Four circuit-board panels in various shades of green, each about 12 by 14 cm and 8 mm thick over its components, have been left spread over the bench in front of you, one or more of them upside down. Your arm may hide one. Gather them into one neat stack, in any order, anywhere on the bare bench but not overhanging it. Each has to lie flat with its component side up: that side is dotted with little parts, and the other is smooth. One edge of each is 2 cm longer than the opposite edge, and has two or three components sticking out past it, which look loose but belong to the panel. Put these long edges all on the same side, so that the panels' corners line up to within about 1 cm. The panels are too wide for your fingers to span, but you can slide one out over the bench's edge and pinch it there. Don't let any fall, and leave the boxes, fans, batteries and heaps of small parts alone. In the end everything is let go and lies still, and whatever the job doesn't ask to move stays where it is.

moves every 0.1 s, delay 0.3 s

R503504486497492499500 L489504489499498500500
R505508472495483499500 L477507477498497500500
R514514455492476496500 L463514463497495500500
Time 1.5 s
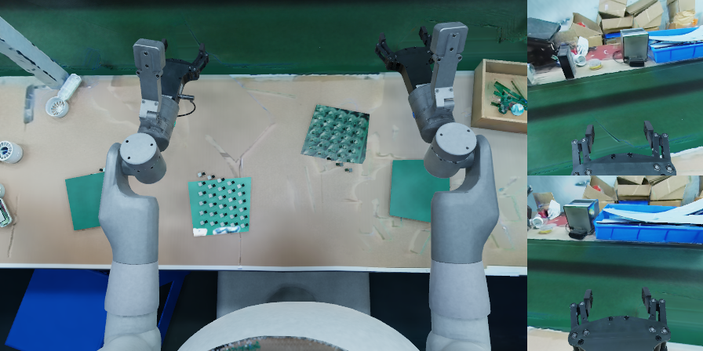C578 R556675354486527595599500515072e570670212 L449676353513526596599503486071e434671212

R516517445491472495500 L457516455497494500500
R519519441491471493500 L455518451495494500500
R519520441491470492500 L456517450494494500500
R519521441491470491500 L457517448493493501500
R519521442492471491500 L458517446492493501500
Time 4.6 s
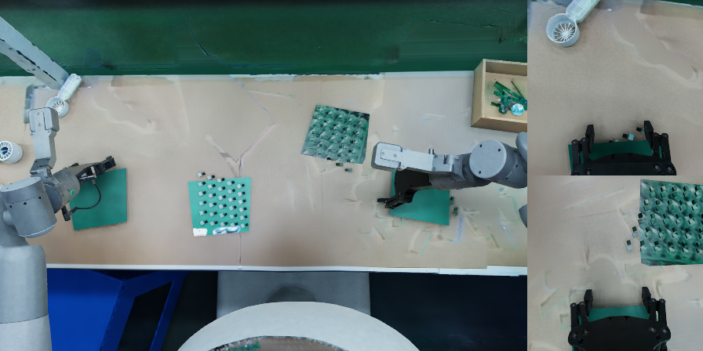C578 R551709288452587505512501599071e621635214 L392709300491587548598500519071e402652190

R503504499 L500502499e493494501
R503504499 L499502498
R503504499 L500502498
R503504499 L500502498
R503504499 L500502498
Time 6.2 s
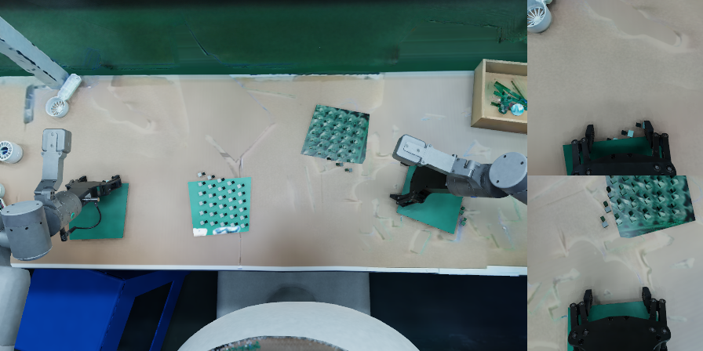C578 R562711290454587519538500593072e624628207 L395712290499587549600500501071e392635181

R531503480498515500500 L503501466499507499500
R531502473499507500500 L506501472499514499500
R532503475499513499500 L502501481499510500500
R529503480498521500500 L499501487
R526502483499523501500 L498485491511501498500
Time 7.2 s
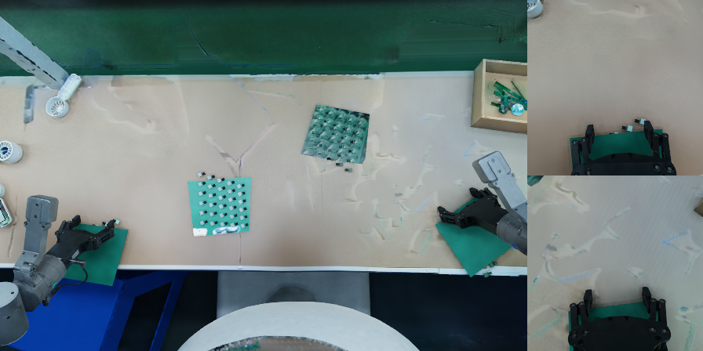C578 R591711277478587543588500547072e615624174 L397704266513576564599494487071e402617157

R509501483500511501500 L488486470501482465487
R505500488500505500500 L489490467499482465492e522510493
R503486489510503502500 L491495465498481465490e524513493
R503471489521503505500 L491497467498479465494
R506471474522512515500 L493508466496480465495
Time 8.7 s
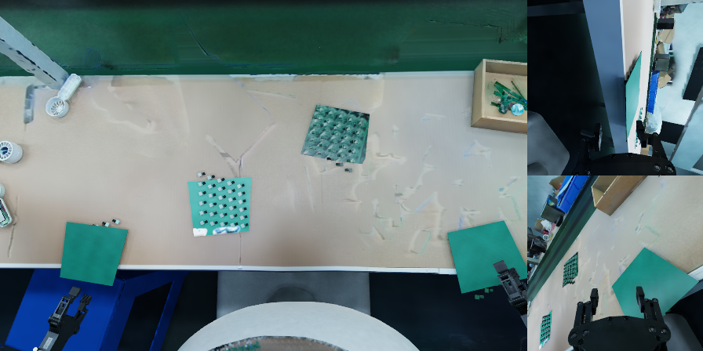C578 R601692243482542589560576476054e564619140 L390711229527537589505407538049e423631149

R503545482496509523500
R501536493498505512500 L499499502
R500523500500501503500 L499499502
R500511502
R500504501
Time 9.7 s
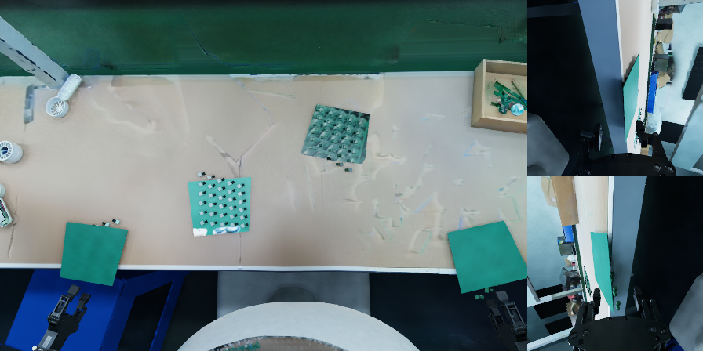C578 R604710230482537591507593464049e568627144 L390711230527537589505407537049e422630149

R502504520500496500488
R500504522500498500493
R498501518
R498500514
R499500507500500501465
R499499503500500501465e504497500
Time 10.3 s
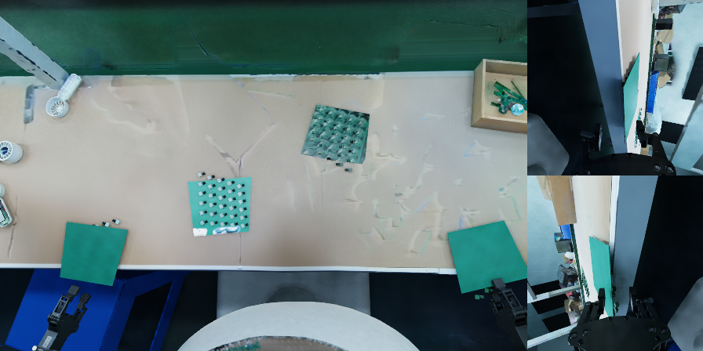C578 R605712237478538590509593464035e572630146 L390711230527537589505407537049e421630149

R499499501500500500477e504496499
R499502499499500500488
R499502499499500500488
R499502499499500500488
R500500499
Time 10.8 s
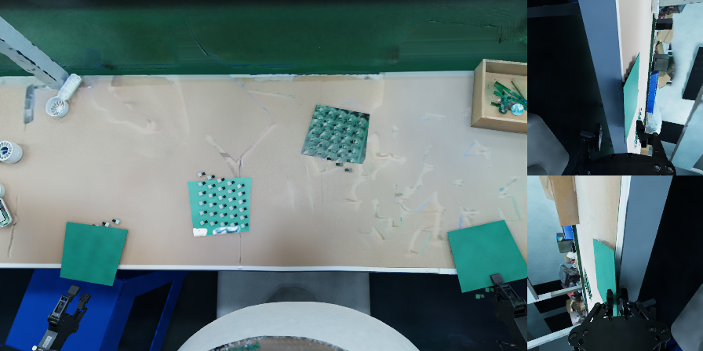C578 R604712240478536590509593465013e573631146 L390711230527537589505407537049e421630149

R500499499
R500493499
R500488500
R493471505502497500490
R486457510504495501490
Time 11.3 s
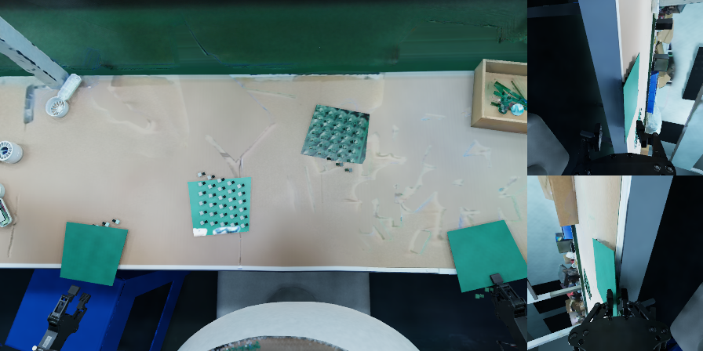C578 R604711240478537590509593464012e573630146 L390711230527537589505407537049e421630149

R478458511508485491491
R473466511512476481493
R473472512516472477493
R474477512518472476493
R473481511519473477493e518502507
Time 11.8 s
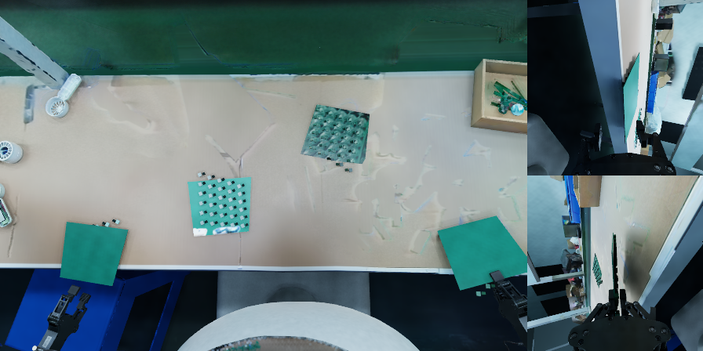C578 R597697243467533588522594473008e573624143 L390711230527537589505407537049e421630149

R473482511520474477493e516504507
R474483513522475477493
R473484512523475478493
R472486512525476479493
R472487512526476479493e524500512
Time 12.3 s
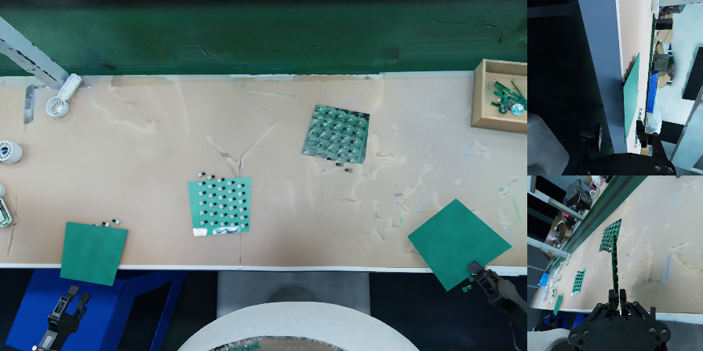C578 R584688247440528575562575522008e583622146 L390711230527537589505407537049e421630149

R472489512527477479493e527498513
R470492509526477479493
R471494510527478480493
R471494512529478481493e520506517
R471495513530478482493e523504519
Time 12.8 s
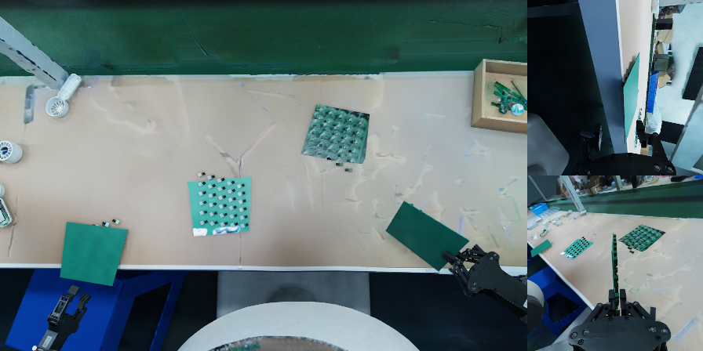C578 R570683252423528557563525573008e593624152 L390711230527537589505407537049e421630149

R470497510529478482493
R470498512530479483493
R470499513531479484493e504521517
R470500514532479485493e500525518
R470502512532479485493
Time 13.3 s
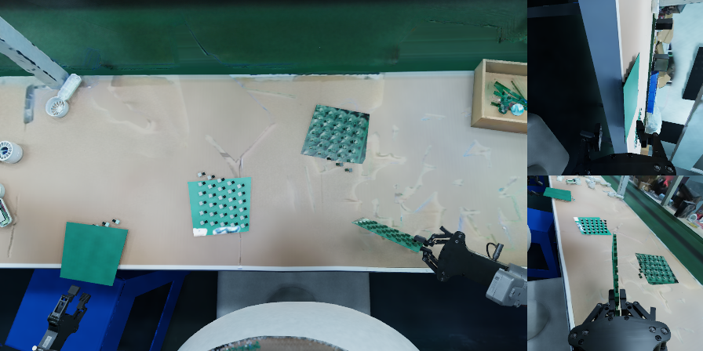C578 R558683256415532541532470590008e600628158 L390711230527537589505407537049e421630149

R470503514532479486493
R470504515532479487493
R474505514528482489493
R478505512523485492493e530493522
R480508504519484493493e537487523
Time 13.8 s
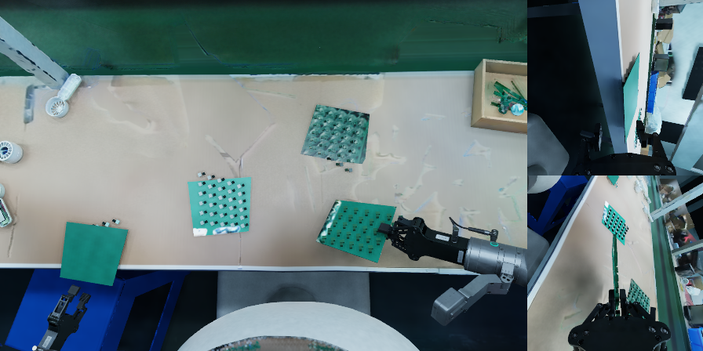C578 R544687261413540527485423562008e596643167 L390711230527537589505407537049e421630149

R481511503519483492493e526494524
R483511503514486495493
R486510504509491497493
R492505503505496499493e503503509
R496500501e506497505
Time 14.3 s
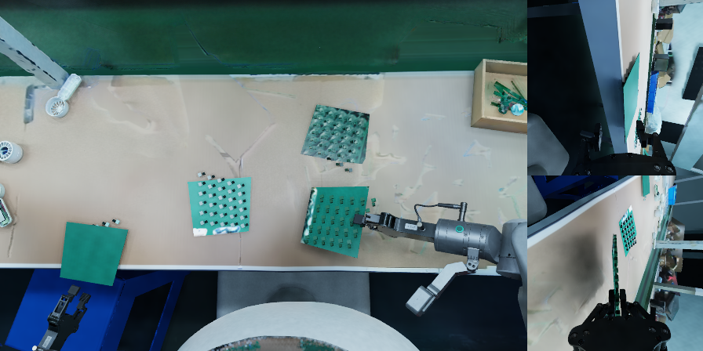C578 R533692267413546519457411516008e603646177 L390711230527537589505407537049e421630149

hold
hold
hold
hold
R500506499501502500493 L502502506500500499489
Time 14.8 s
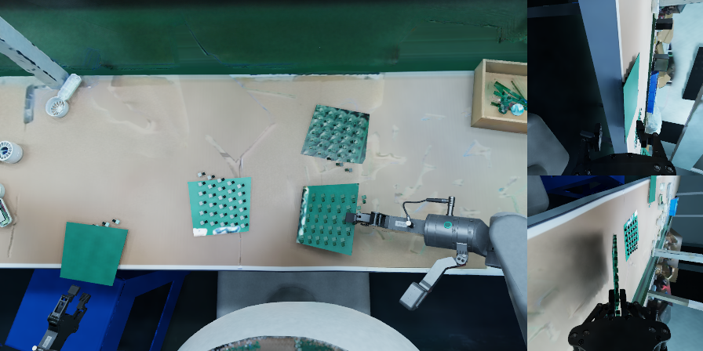C578 R530695268413546518455411508008e604647181 L390711230527537589505407537049e422630149

R501513499502505500493 L505503513500500499489
R500514499501504500493e510489498 L508502520501501500488
R500512499e519486508 L509501521501501500494
R502508496499499500520 L506500517
R503504497499499500520 L505500512
R504502499500500500536e517486509 L502500505500499500465
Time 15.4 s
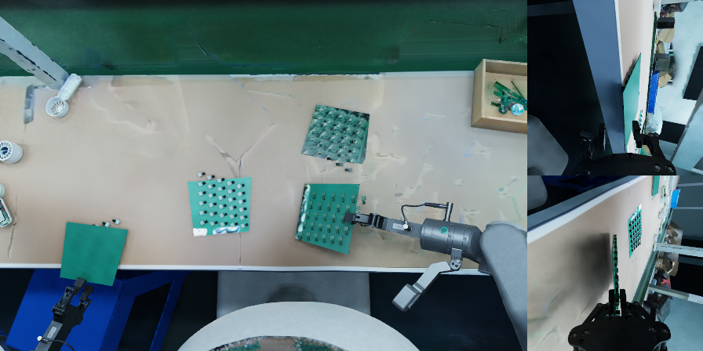C578 R530699268414545523455411508008e604645179 L392712235527537589505407537037e422632150

R503502499500500500523e520483511 L501499502500499499465e497496499
R503505496499499499531 L500498500500500499477e495495499
R502504498499500499520 L501500499499501500489
R501503500500500500520e508493507 L501494499500500500489
R500503500500500500510e510491509 L501489500500500500489
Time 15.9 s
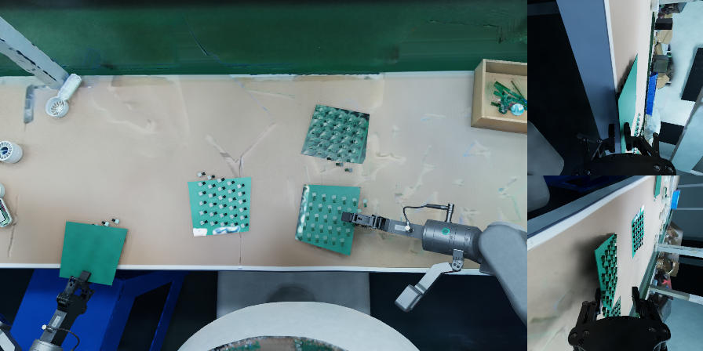C578 R532700267414545522456411508047e612639183 L393712240527536589505407536012e423632150

R504503498500499499506 L508474502499502500490
R507501498 L515462505499503500490
R513501498 L532456506498513501491
R518501497 L544458507498521502494e487464493
R520496496e514478504 L544464508503527509494
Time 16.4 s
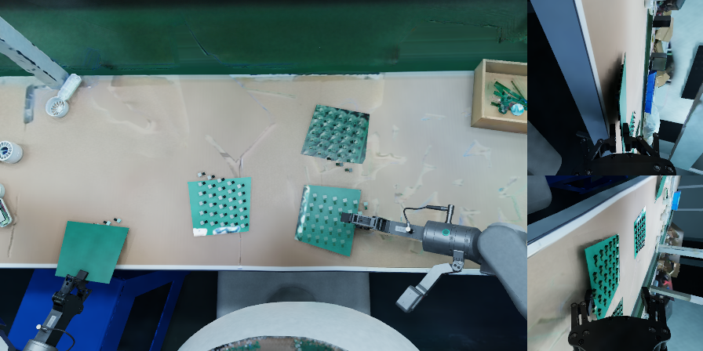C578 R532701267414545522455411508070e615637186 L394706240528537589505407537010e423629148

R519490496e516474504 L541472506508529516494
R511484507493505499500 L535477507513528520494
R502480519487511499500 L533479507516527521494e499502501
R497482533481517500500 L531482506519526521494e503510501
R496488543475522500500e512494530 L528482509523525520494
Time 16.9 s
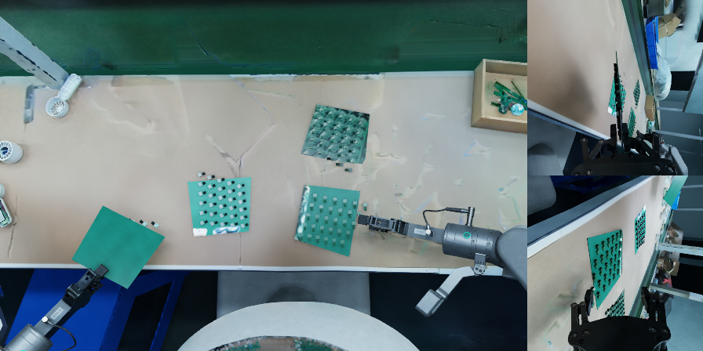C578 R540699266414546523455411511070e620629187 L415687244555540573534409524007e418615145

R494494547471524501500e510501538 L529486508523525519494
R492497548470524502500 L529488508523525519494
R489498548472523504500 L529489508525525518494e496511505
R486498549473524506500 L529490507526524517494e496512506
R482499548472523508500 L528492509527523516494
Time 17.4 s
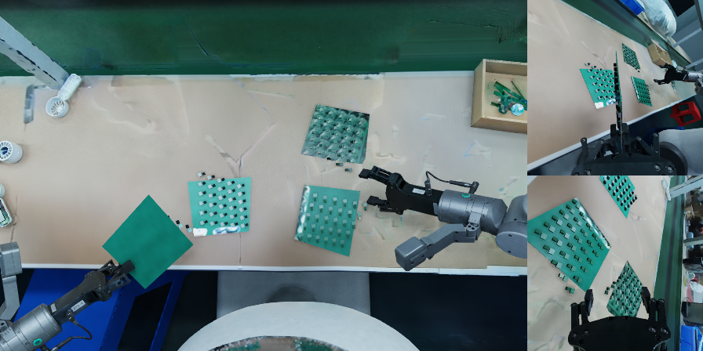C578 R539694285424557531471427562070e622629197 L430679247570541558566431469007e416616147

R479500546471522510500 L529494508528523516494
R476503544471521511500 L529496508529523515494
R475506540471520510500 L529496508529523514494e483505513
R480507528479514507500 L528497509530522513494e479502515
R486506518488508505500 L528500506530522512494
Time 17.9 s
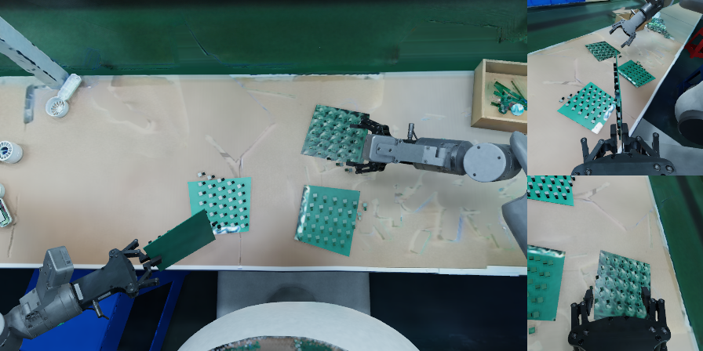C578 R533696307430565528512472595070e612646214 L444676250579541545556480420007e412621150

R494504507495503503500 L528501507530521511494
R497501502 L528501509531521511494e489518517
L528501510532521510494e492521518
L528503508532521509494
L527504511533519508494
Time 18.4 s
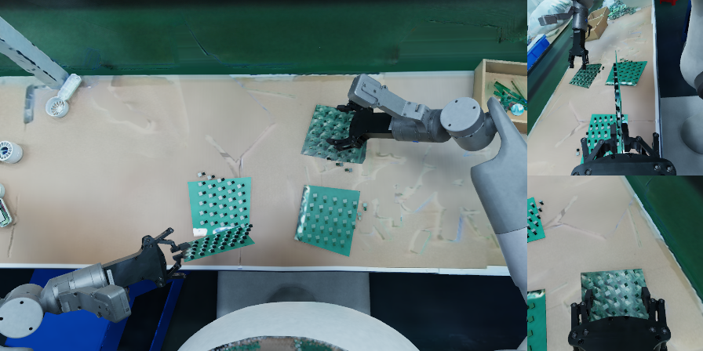C578 R526700317428566523531500595070e602654226 L458677254585540534518538409007e407628157

L527506512533519507494
L526507511532518506494
L524507511531517505494
Re504496502 L520509510524513503494e482503520
Re504496502 L516514504518512503494
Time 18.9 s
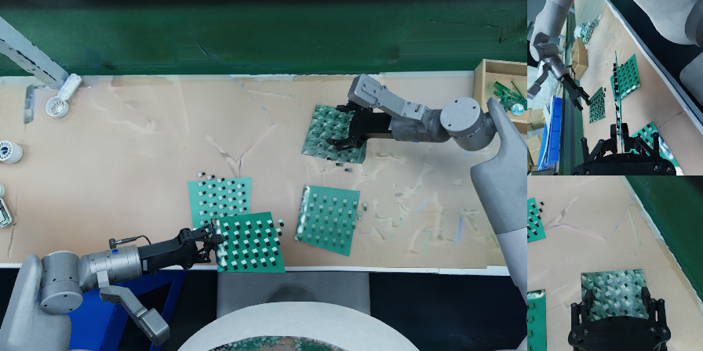C578 R526700317428566523531500595070e602654226 L472681257589539523478582447007e409642165

R502500500 L514518502517511503494
L513517503516510502494e491504517
L512515503512508501494e490503516
L510514503509506501494
L505508502504503501494
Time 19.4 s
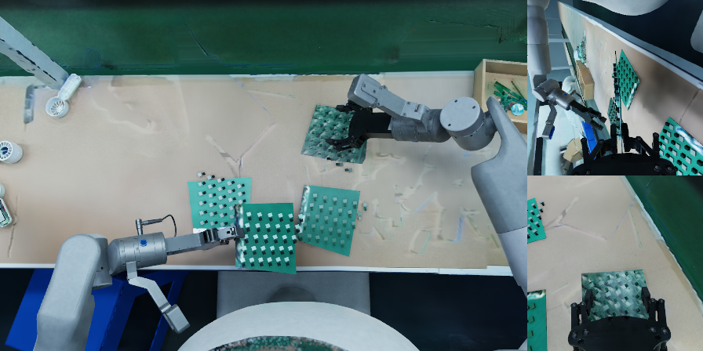C578 R526699317428565523531500595070e603653226 L480688260591537519465593488007e407648174

L502502502e494498505
Le494497503
hold
hold
hold
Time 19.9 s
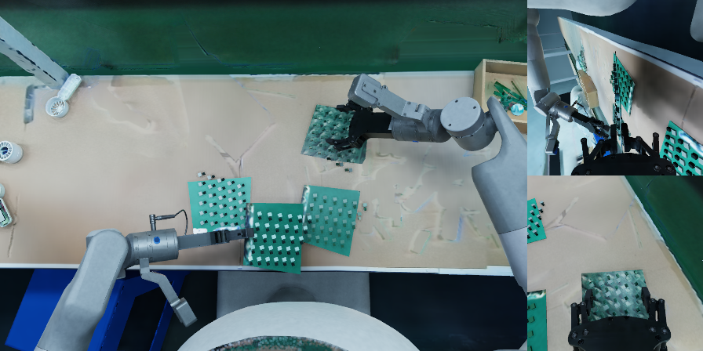C578 R526699317428565523531500595070e603653226 L483692261592536516463593499007e404648179

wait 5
R493501502499500497500 L509500504501501500494
R485501504498500494500 L518500507
R473501507497499488500 L536498513501506499494e498515533
R467503509495499482500 L549498517501510499494e499521551
R464506510495498482500 L546500518502512500494
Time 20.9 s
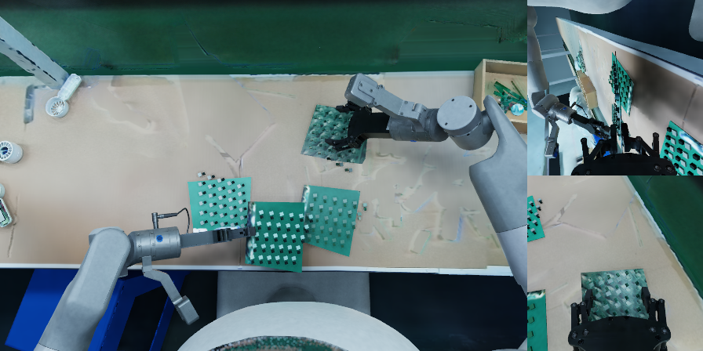C578 R525700317430568523531501595070e601653229 L485693262591537516462593500007e404650181

R467510510495498483500 L542500517502511499494
R477517507497498490500 L533502514502506499494e506511538
R483518505500499497500 L527505511e499503530
R494519502 L516512504
R496514499 L511513503
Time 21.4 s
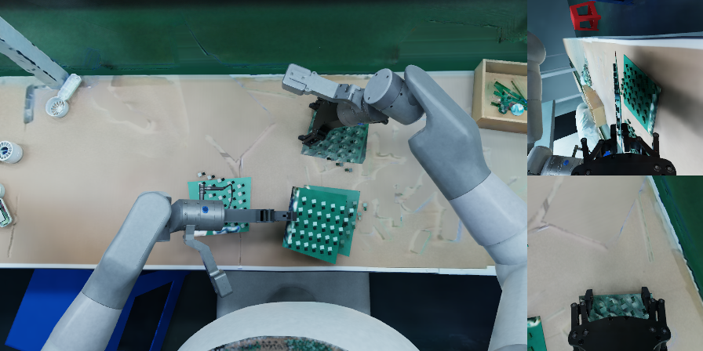C578 R510705321452587515531500595070e591652246 L506693270593536503464593507007e408660200

R504507498 L506510502e494496514
R509503496 L503508501e489492515
R517501495 L497506499500501501520
R522501493 L496502499500501501520
R531501490 L496501500500501500536
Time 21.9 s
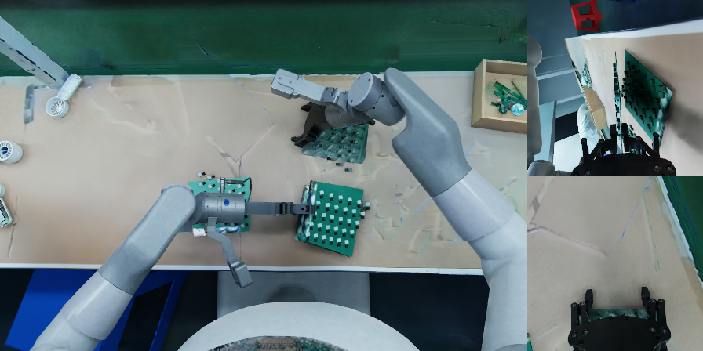C578 R509711321454587515530500595070e588653247 L513698273594535502465593508007e408660209

R537501488 L497502500500501500524e491493508
R541502490499505500500 L497504500500500501532e490492509
R540501492499510500500 L497505500500500501521
R536501495500517500500 L499504499500500500520
R531502497500522500500 L499504500500500500510
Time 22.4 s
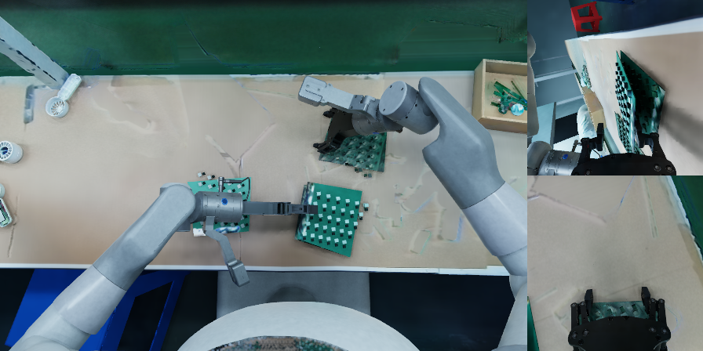C578 R522711317454587515531500595070e597652240 L512699273593536501464593508047e405658212

R528502494499523500500 L497503500500500500506
R527502492499523500500 L493502501e491492506
R526501486500519501500 L487501502e487488507
R527502479500514501500 L481502503
R530503471499507500500 L481496504
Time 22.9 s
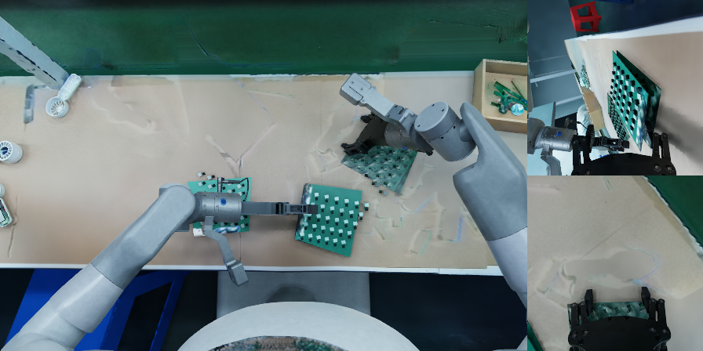C578 R539711316462588530561499579070e602654225 L511700273594535502465593508070e403656213

R530502467 L481490504
R533502465 L486482502493496504500
R532502465 L490478500487491507500
R532503464 L489481497479484510500e479476494
R532503464e516472462 L485487497472478513500e477471496
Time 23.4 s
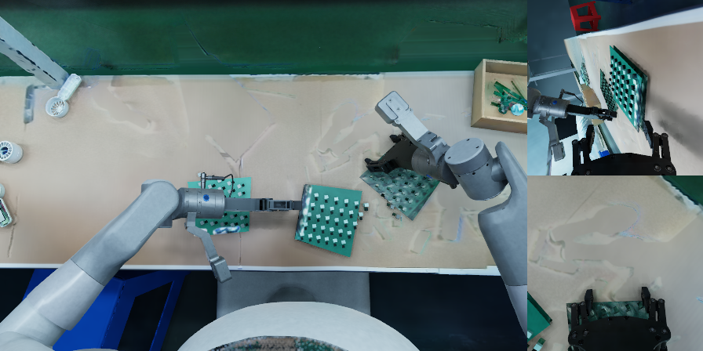C578 R553711304467587536573500568070e605653207 L503698275593537502463593505070e397650214

R532503464e514470463 L481494494469477512500
R534503464 L480495495470477510500
R533503464 L475500498469476508500
R533503463 L472502499469476505500
R531502463499498500500 L466508502468477503500
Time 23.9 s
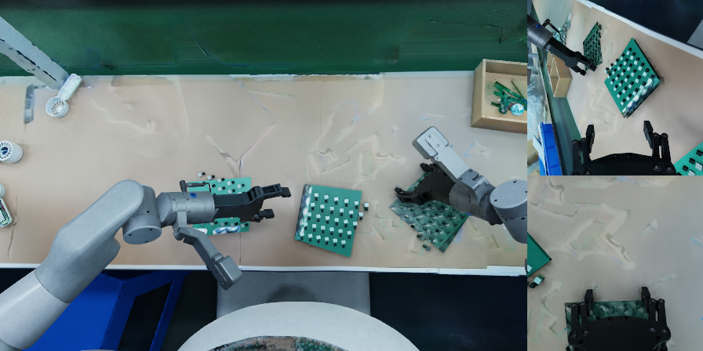C578 R568711288466587536573500569070e612641188 L495691275582556512457575450070e388640211

R529502463499495500500 L462511503468478501500
R524503466499487499500 L458516507468480500500
R519503469498480499500 L456520507468483498500
R518503473498478499500 L467518508479489498500
R520502475499478499500 L479516506489494499500
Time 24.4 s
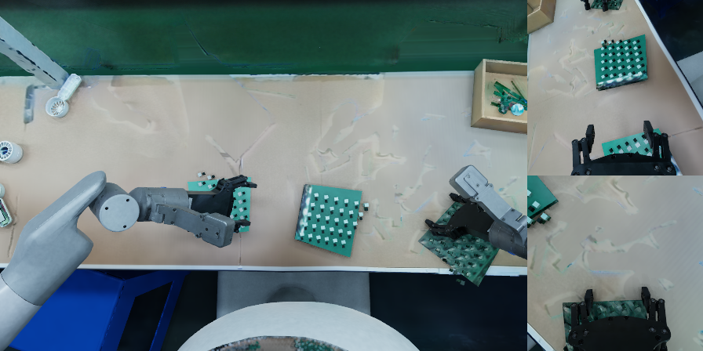C578 R582711272463587534567500574070e613628174 L480693275575566507485527405070e384632210

R521502478500481499500 L492508502495498500500
R521502482500484498500 L498503501
R517502488499491498500
R514501493499496499500
R508487493503498511500
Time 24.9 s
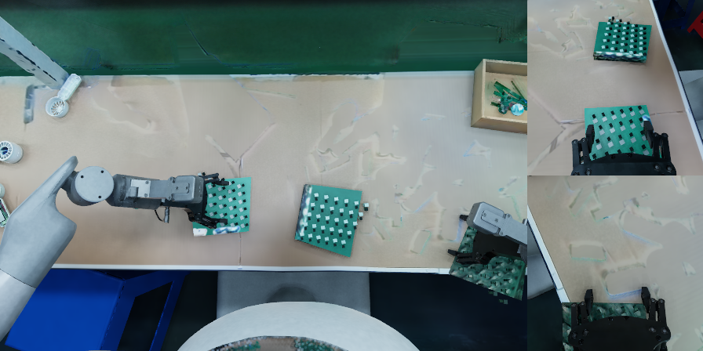C578 R589711260454587518536500593070e618619175 L468700277576566499499500400070e384633211

R504473490507499522500e498493493
R507471483509510527500e491492481
R509475473506519529500
R510484470499527527494
R510489475492531524494
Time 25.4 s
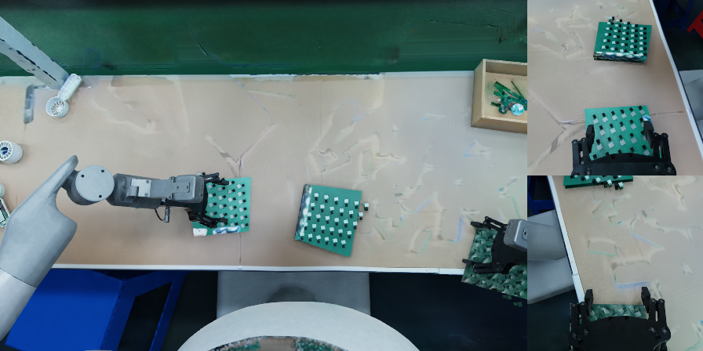C578 R592703256435573521531499595070e617617173 L468700277575566499499500400070e384633211

R508493476487532524492e482487476
R507495477486532524495e482485477
R507500476484531523493
R507500479485532523495
R507500482486532524493 Le498496503
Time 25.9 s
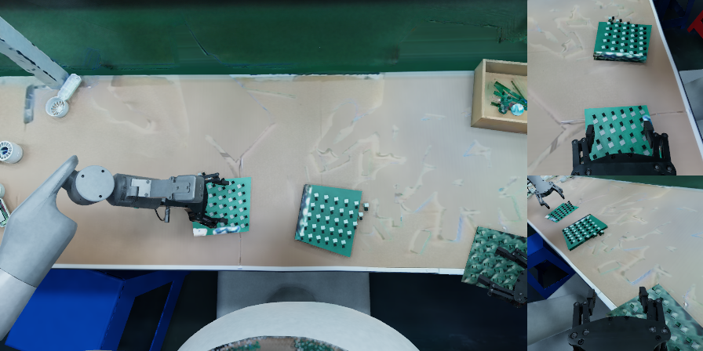C578 R595694245427542554567529568063e607615159 L468700277575566499499500400070e384633211

R506501482486531524500 Le498495503
R507503484487530525495e461502478
R507505484488531525500e455505478
R510505489490532525500
R508507489491531525500
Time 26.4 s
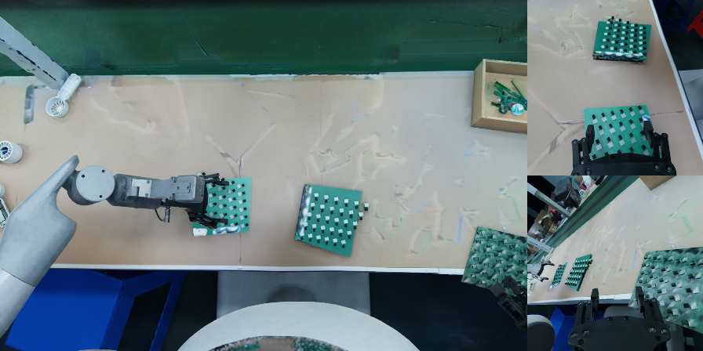C578 R599694236450533580568572513053e594611148 L468700277575566499499500400070e384632211

R503506492495518515500e469506491
R499502496499505504500e482506496
R503498501
R502499500
hold
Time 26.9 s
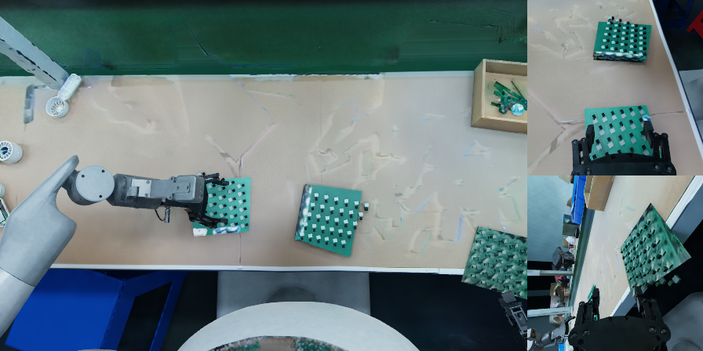C578 R602697231477533592535591477051e576613141 L468700277575566499499500400070e384632212

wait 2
R504506496497514511500
R508513493494527522500
R505525493495528524500
R505532496496525520500
R502529499498514511500
R498520501500504504500
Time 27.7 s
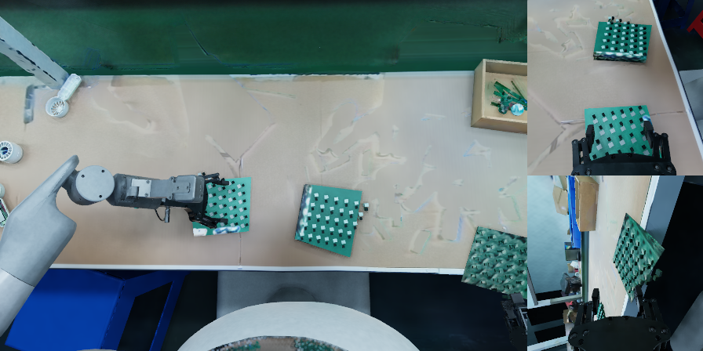C578 R606701229494534594511594466051e569615140 L468700277575566499499500400070e384632212

R499510502
R500503502
hold
hold
hold
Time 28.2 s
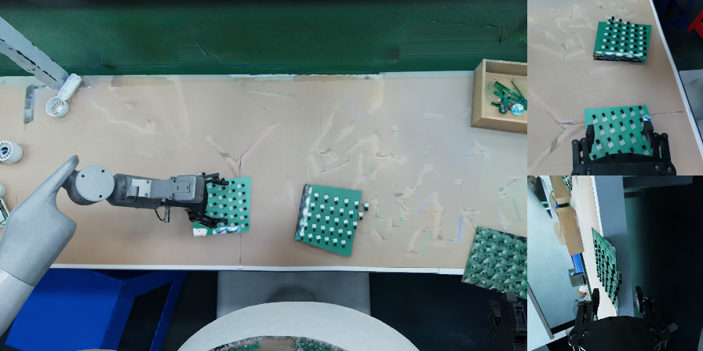C578 R607710229505537593491593464051e563622141 L468700277575566499499500400070e384632212

R500502505500502500487 L507501500500500503500
R500504509500504500487 L515501500500500505500
R499503515500502500487 L527501500501501512500
R500503517500501500494e511502502 L532504500501501519500
R500500515e515499501 L536506501501501518500
R497501509 L533510501501501517500
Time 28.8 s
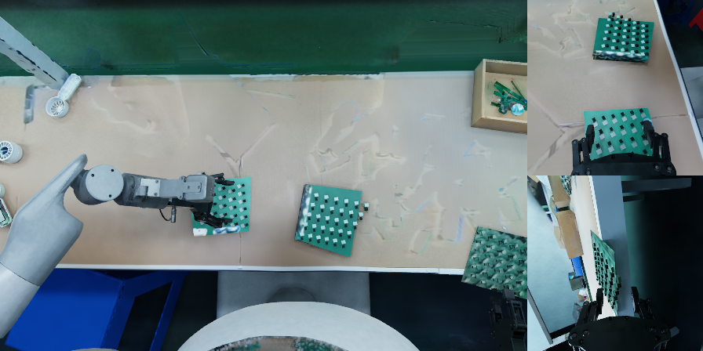C578 R607712231508537592491593463039e563623141 L471701277570571499499499400070e385634214

R498500503500499500465 L525515500501501509500
R499500501500499500465 L519517499
R499499501500500500477 L507518499
R499499500500500501489e508494499 L504513498
R499493500500500501489e509489498 L496506499
